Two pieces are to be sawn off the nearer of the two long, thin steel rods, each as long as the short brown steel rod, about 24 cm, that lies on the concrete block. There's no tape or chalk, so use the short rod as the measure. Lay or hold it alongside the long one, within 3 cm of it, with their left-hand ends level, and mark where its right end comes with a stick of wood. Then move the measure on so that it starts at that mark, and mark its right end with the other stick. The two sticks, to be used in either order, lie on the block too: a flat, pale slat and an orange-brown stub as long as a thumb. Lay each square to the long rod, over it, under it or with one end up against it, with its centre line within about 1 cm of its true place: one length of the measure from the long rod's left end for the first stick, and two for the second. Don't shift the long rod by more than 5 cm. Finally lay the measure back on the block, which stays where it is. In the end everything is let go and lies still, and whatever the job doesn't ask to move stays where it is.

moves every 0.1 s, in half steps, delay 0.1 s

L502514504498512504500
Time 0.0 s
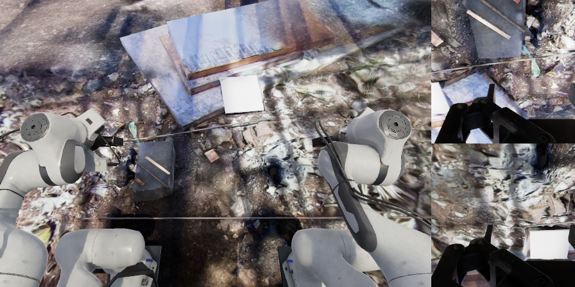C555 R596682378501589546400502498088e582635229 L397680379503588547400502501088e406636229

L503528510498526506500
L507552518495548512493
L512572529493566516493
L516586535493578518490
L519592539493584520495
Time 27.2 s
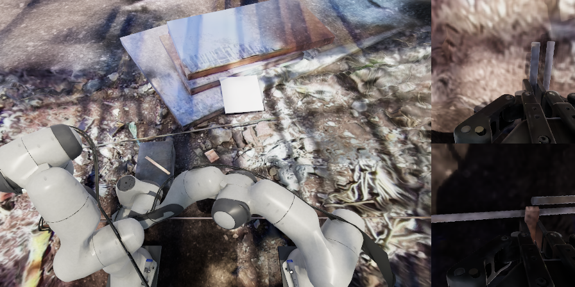C555 R389792350477597498403477499013e512684327 L343792340500599489499511599009e382625332

hold
R502504498
R502504498
R502504498
R502504498
R502504498
R502504498
R502502498
R502500498500500500519
R502496498500500500519
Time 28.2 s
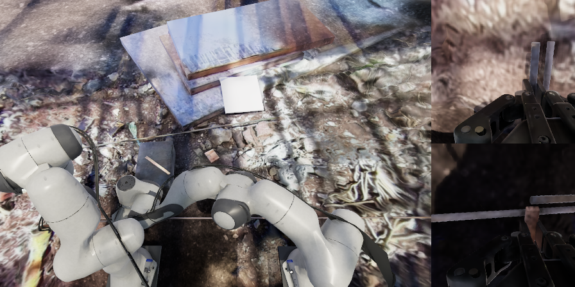C555 R389792350477597498403477499013e511684327 L343792340500599489499511599009e382625332

R502496498500500500518
R502492500500500500510
R506468502 Le489498489
R512452501 Le489498487
R520420503502492496500
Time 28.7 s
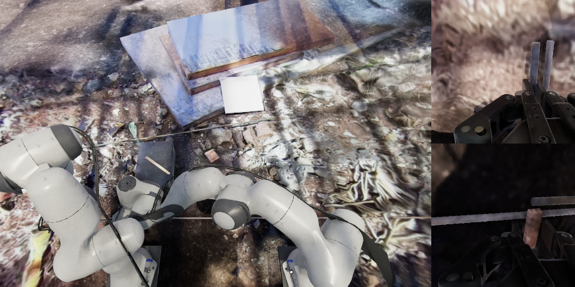C555 R389793350476597498403476499032e512684327 L344792341500599489500511599009e382625332

R530392504502484494500
R544354505503472488500
R558326504503462484500 L504500504
R572312509503454480500 L504500504
R581308513505448480500 L502500504
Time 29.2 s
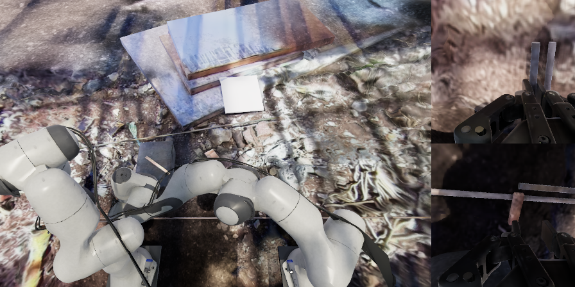C555 R389772352478598497404478483032e515673329 L343792340500599489499511599009e382624330

R598330541505444478500 L516482501
R608354563505440478500 L530464500498500502491
R616398596505440478505 L566452500494500502491
R617432616505442480505 L600444503492502501491
R612460628505446482505 L630456505490502499490e597452454
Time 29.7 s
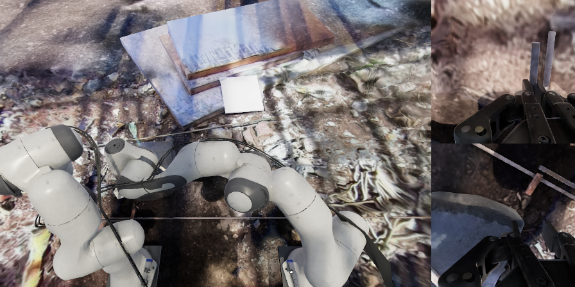C555 R403749367489599496415489449037e522660334 L349787340499599486499514599009e388621328

R604474631505448482500 L646470506492500497491e583462457
R596476631505450484500 L646482502492498497491
R587478632507452484500 L638488497492498497491
R571480615507462486500 L634492499490498499491
R556482594507468488500 L632492501490498499491
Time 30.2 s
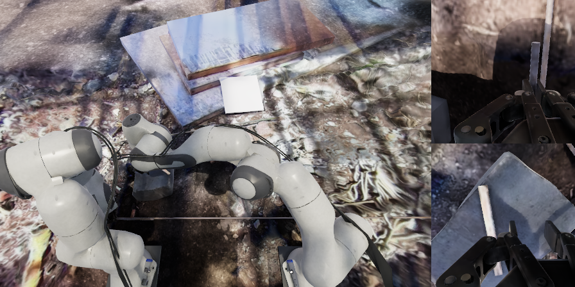C555 R418748390497600496432495427039e527660340 L375784341499598481500519598009e402615323

R534482558505480490500 L630494505490498499491
R522482532505488492500 L630494505490498499491
R513480517504494494500 L612496497490498499491
R511480511504498494500 L595498492490498499491
R511478509504498494500 L559500490492496499491
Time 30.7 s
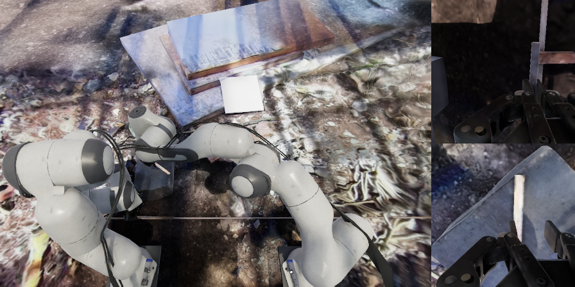C555 R423749398499600496440496420039e527664343 L398783342498597477501524597009e411614320

R511478509504498494500 L531500490494496498491
R510480505504500494500 L512498495496496498491
R508484503 L506498496
R506490500 L504498498
R504496498 L504498498
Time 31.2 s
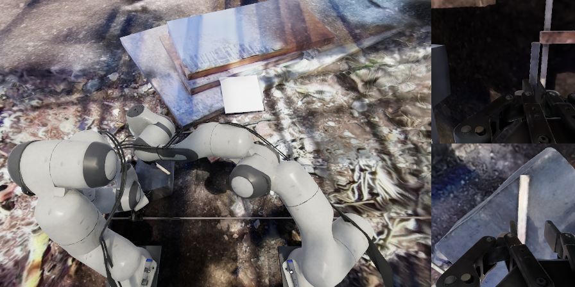C555 R424746399501600498441500419039e527664342 L403783341498597474501526597009e413613319

R502498498 L504498500
L504498504
L502500506
L500500506
L498500506
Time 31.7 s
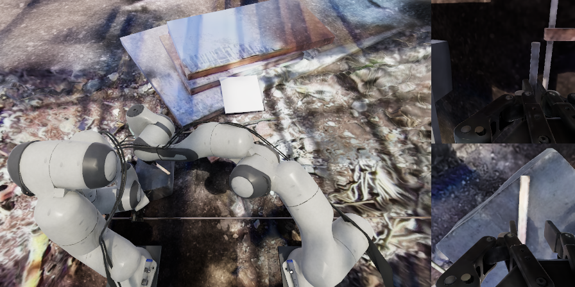C555 R424746399502600499441500419039e527664342 L404783341500596473499527596009e413613319

L496500506
L498500506
hold
hold
hold
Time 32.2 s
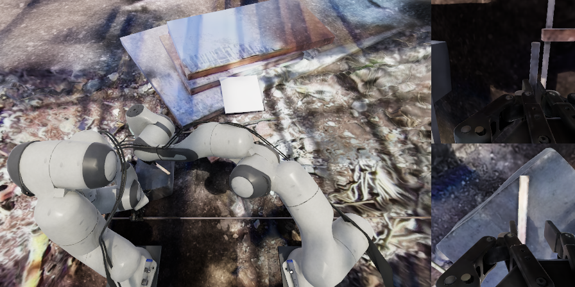C555 R424746399502600499440500420039e527664342 L404783341500596474500526596009e413613319

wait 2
R504528498 L496516494504500500491
R504554498 L495530492508500501491
R502578500502500502491 L493540489508500503491
R498596506502500504491 L485544487506502504491
R495588508502500504494 L483544487502502506491
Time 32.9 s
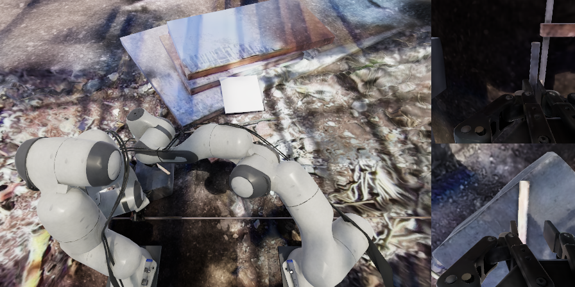C555 R425751398503600499440501420033e527664342 L405785341502597477500523597009e415615322

R495572510 L484540493
R493548512 L488530497
R491532511502500506500 L490522501
R489524511502500506500 L492516501
R489522509 L492512499
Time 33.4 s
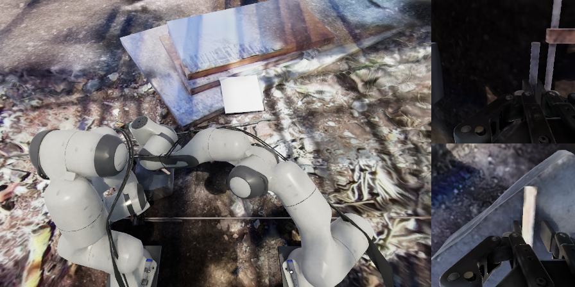C555 R425761398504600498441501420030e526668343 L404790340501597476500524597009e415619330

R491520509 L494508500
R491520509 L494508498
R491518509 L494506498
R491516511 L496506498
R491516511 L496502498
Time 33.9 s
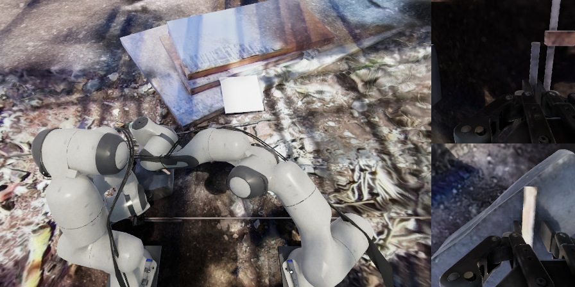C555 R425762398503600498441501420030e526668343 L404791340500597477500523597009e415620332

R491516511
R493514508
R496510506
R496510506
R496510506
R496510506
R496510506
R496510506
R496510506
R496510506
R496510506
R496510506
R496512504
R496514504
R496516504
R496518504
R496518506
R496518504
R496518504
